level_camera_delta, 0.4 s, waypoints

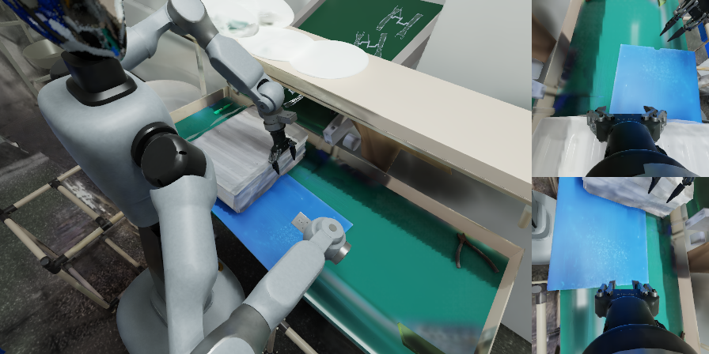R 196 827 462, 19 85 48, 65 -48 59, 45. L 95 797 763, 27 94 -22, -63 0 -78, 102. Camera 912, 1 75 67, 100 -1 0

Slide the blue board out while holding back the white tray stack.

R408486429528515459499 L500500500500500500500
